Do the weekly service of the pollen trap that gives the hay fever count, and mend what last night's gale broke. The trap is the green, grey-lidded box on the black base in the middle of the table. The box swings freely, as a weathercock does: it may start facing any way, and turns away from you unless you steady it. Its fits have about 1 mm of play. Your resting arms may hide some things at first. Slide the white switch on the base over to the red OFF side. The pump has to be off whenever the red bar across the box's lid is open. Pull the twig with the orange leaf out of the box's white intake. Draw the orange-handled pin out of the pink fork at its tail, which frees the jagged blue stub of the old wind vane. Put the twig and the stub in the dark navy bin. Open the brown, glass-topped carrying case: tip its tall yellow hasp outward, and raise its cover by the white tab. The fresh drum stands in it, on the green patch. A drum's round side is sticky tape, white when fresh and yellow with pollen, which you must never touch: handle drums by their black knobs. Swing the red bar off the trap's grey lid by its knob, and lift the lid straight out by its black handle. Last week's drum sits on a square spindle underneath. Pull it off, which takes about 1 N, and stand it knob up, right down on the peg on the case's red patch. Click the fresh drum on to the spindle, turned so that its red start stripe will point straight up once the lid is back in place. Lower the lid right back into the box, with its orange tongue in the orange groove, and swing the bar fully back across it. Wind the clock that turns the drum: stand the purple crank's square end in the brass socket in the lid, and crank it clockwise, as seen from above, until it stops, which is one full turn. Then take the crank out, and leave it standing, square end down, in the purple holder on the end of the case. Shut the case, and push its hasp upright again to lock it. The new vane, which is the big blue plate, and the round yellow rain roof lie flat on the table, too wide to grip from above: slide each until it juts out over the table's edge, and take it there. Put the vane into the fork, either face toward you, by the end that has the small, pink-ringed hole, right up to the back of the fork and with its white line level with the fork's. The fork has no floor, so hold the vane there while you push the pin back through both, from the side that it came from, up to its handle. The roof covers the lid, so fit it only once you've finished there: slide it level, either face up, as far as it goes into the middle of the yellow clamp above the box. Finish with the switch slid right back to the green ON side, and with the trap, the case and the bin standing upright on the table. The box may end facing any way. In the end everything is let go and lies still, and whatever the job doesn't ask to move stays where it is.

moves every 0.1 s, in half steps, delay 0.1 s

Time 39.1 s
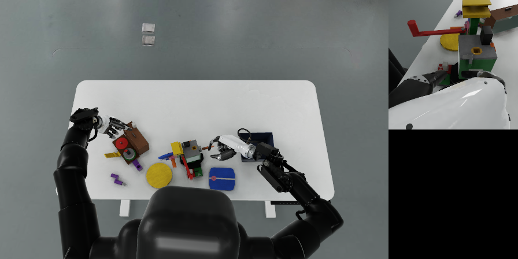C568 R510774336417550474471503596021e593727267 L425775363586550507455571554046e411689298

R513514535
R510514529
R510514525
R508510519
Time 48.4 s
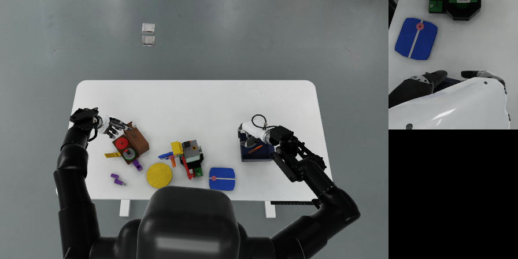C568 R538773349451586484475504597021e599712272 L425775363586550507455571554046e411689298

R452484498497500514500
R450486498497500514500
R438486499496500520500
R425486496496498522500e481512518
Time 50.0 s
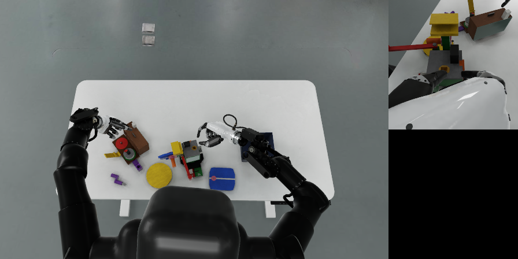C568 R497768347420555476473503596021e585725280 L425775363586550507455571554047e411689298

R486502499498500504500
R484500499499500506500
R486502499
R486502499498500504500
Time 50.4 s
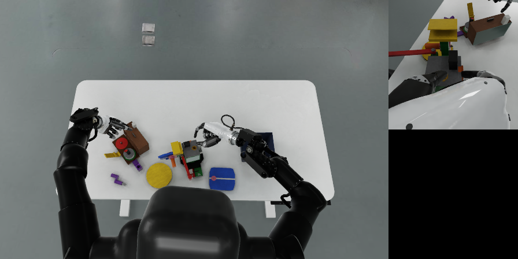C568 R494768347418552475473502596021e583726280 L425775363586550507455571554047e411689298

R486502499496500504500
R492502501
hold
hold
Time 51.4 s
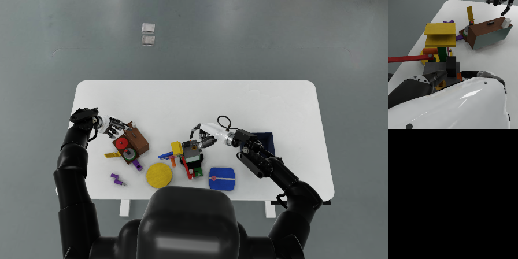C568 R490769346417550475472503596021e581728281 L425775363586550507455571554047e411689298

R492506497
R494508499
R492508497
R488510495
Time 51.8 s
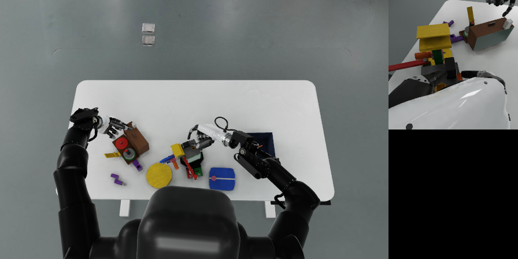C568 R488770345417549475472503596021e579729281 L425775363586550507455571554047e411689298

R488510495
R492508495
R496506496500500500476
R500504498500500500476
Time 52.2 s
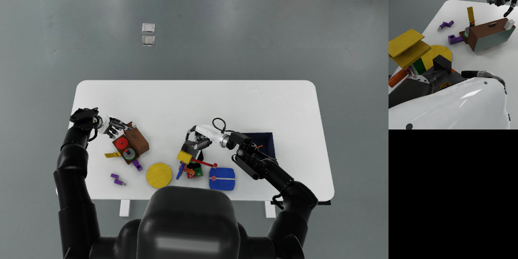C568 R486771345417549475472503596014e578730281 L425775363586550507455571554047e411689298

R500504498
R500504498
R500504498
R500504498
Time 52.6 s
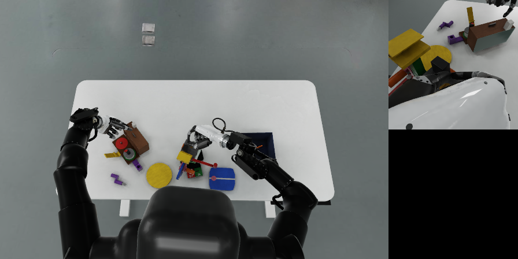C568 R486771345417549475473503596000e578730281 L425775363586550507455571554047e411689298

R500504498
R500504496
R500504496
R500504498
R500504498
R500504496
R500504496
R500504496
R500504496
R500504496
R500504496
R500504496
R500504496
R504490500500500500514
R508478501500500500508
R524470496
R537470489
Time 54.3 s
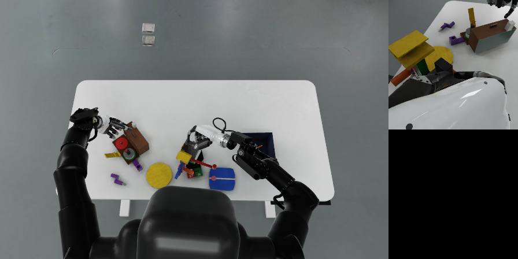C568 R487769344417549474472503596004e580729280 L425775363586550507455571554047e411689298

R550470478500502500512
R556468469500502498512
R559466467502502498506
R540478479
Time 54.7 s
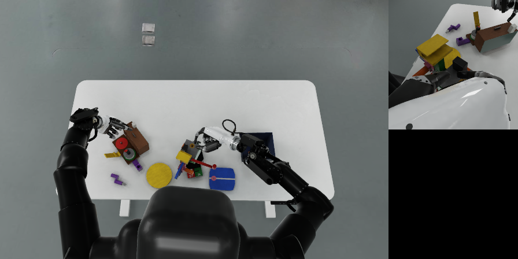C568 R495763339417549474472503596011e589725275 L425775363586550507455571554047e411689298

R543480480500502498513
R550472470500502500513
R559468467502502500507
R540480479
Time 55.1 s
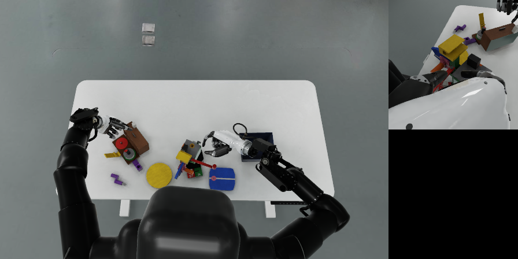C568 R504757333416549475473503596020e597721269 L425775363586550507455571554047e411689298

R539510481502502498506
R540526475500502500506
R542532474
R532524479
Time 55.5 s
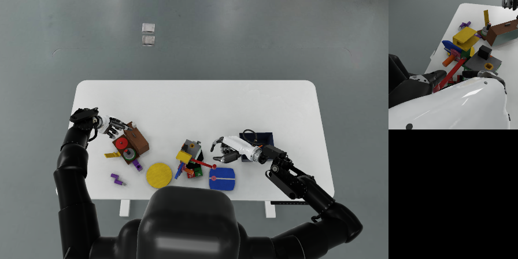C568 R512759327416549475473503596023e602717262 L425775363586550507455571554047e411689298

R523522486
R515522491
R514520495
R512516497
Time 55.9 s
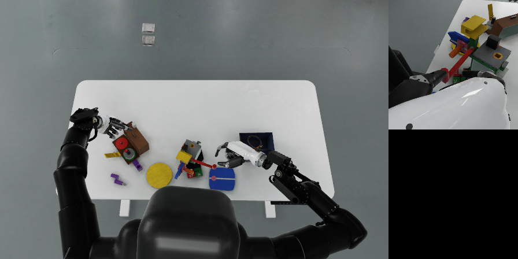C568 R516764324416549475473503596023e603716258 L425775363586550507455571554047e411689298

R510514497
R508512497
R508512497
R508510499
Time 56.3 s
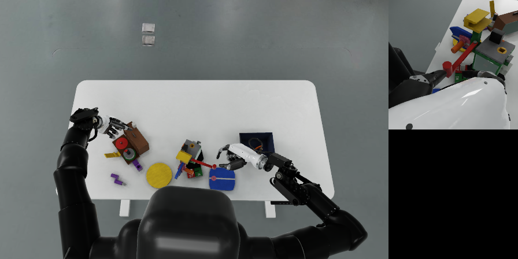C568 R517767323416549475474503596023e604717257 L425775363586550507455571554047e411689298

R508508499
R504504500
hold
hold
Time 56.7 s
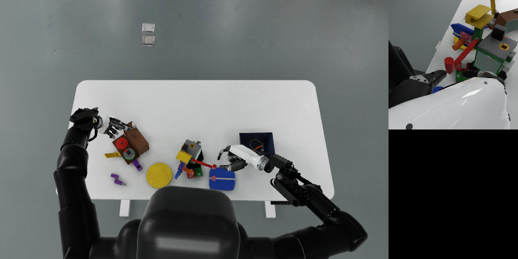C568 R518768323416549475474503596023e604717256 L425775363586550507455571554047e410688297

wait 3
R492500497 L503500492510502499500
R479504492 L506498481520504498500
R471506486 L506492477524504498500
R481502490 L501488490514500499500
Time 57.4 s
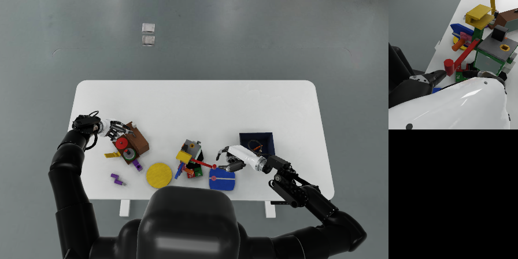C568 R516769322416550476474503597023e603718256 L426776361587549510456565562047e409684297

R488502495 L499492484514500499500
R490506497 L496494480526502498500
R488506495 L498496472524504498500
R492502497 L492494475520502498496
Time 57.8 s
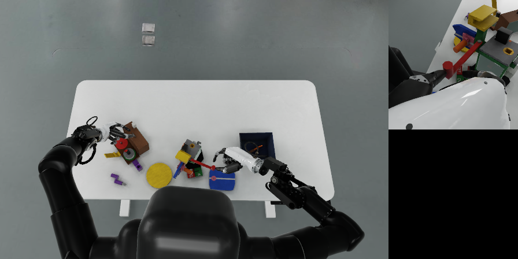C568 R513770321416549476474503597023e602719257 L426775357587546515458556572047e405678295

R496500498 L490494475520502498500
L486498471520502498500
L488498475516500499500
R498500500500500500473 L484502473514500499500
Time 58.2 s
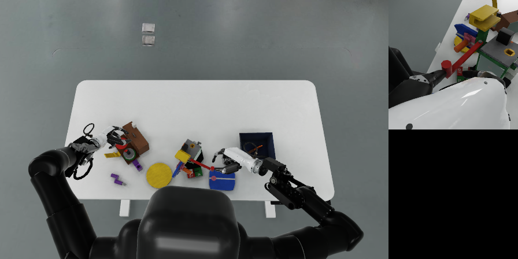C568 R513770321416549476474503596024e602720257 L425774352588543520460544580047e401677292

R498500500500500500473 L484500473514502499500e464510479
R500498500500500500495 L480504472514500499500e458514475
L476502472514498497500
L477504470514500499500
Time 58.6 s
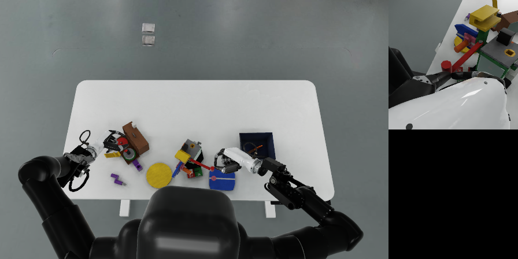C568 R512770321416549476474503596000e602720257 L422773347589539524462535586047e394679289

L480502472512500499493
L481502469510500499493e457516465
L482502471512500499500e453520460
L467506469510496499500
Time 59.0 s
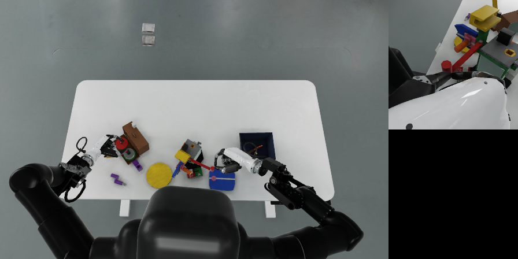C568 R513770321416549476474503596000e602720257 L420773342590535526464526590041e388682284

L473506468510498499500
L482502471512500499500
L488502479506500500500e471516466
L494504478506500500493e471516464
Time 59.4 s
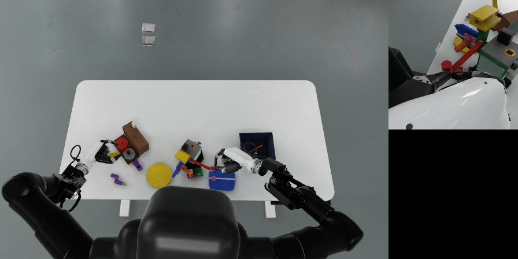C568 R513770321416549476474503596000e602720257 L417773337590532528465519592041e383685279

L492504471510498501493
L501506464510500499500
L505502467510500499500
L497508462508498499500
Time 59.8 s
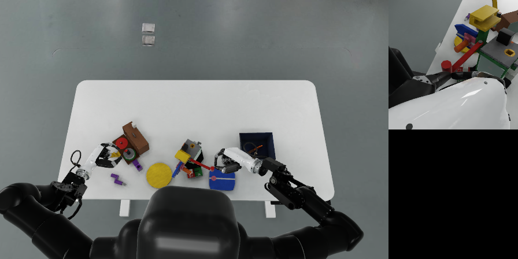C568 R513770321416549476474503596000e602720257 L418772333591529530466511593034e378689273

L499508466506500500500
R496500496 L504512472502498502500
R491500491 L519506486
R487502489 L529502492502500498500e495518484
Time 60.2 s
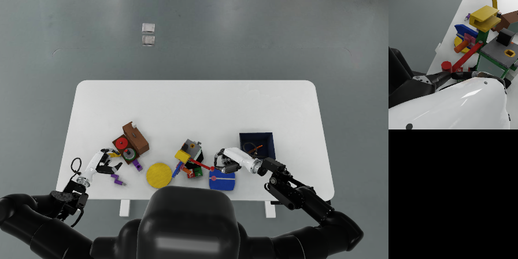C568 R512770320416549476474503597000e602720257 L419772328590528532465506594034e375693267

R487504487 L532500495e492520481
R487502487 L521512484498498500500
R489502487 L525504490502500500500
R489502487 L532500493
